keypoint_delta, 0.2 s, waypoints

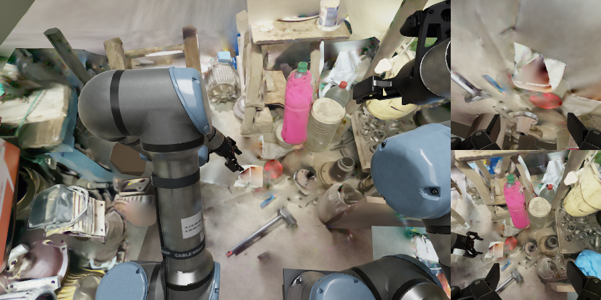R 306 399 344, 4 89 46, 100 -1 -8, 87. L 38 936 479, 58 80 -12, -5 18 98, 87. Camera 1078, -3 87 50, 100 3 0

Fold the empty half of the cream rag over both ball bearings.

L555433495438526511450534502
